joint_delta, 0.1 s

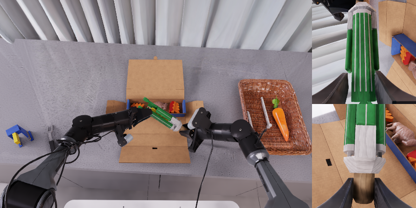R joints 9 84 -57 53 53 -82, 304 -109 118, 29 70 -65, 89 -44 -7, 22. L joints -14 94 -58 84 -51 36, 345 22 162, 37 -90 -25, 10 30 -95, 29. Camera -3 -10 854, 49 0 -87, 1 -100 0

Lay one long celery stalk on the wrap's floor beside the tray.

R500500500500500500478 L500500500500500500497
